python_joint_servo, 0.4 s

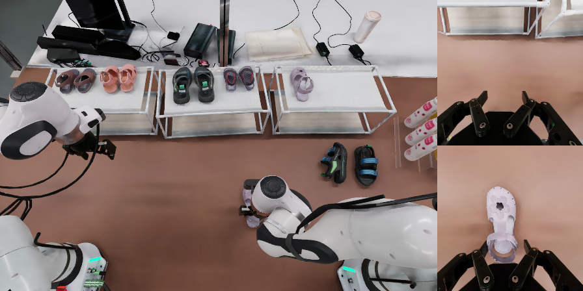R joints 103 12 -37 -148 20 156 46, 194 -136 38, 0 -1 -100, 5 -100 1, 85. L joints -49 -40 32 -155 22 117 -35, 335 438 253, 0 0 -100, 4 -100 0, 83. Camera 6 6 1012, 46 2 -89, 3 -100 0
right.servo_j([1.790, 0.211, -0.643, -2.585, 0.354, 2.723, 0.803])
right.gripper.move(0.085)
left.servo_j([-0.862, -0.707, 0.556, -2.704, 0.376, 2.036, -0.615])
left.gripper.move(0.083)

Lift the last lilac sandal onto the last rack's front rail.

right.servo_j([1.790, 0.205, -0.646, -2.585, 0.355, 2.719, 0.795])
left.gripper.move(0.084)
